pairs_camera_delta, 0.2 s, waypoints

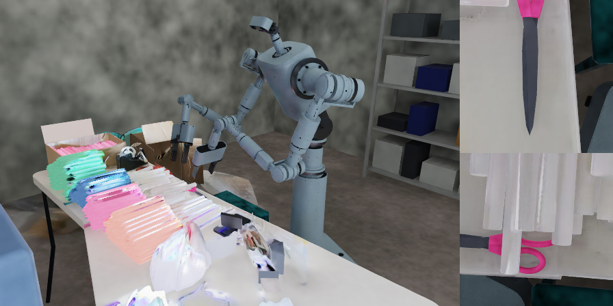R -256 33 2028, -15 99 -2, -65 -8 76, 88. L -131 95 1942, -28 71 65, 79 -21 57, 88. Base. Head 0 63. Camera 887, 0 -94 -34

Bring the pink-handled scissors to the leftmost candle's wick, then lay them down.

R: grip=-1 | L: position x=-4 y=+6 z=+9 rotation rx=+0.2 ry=+0.0 rz=+0.0 grip=-12 | base forward=+0 left=+0 turn_left=+0.0 | head pan=+0.0 tilt=-0.1
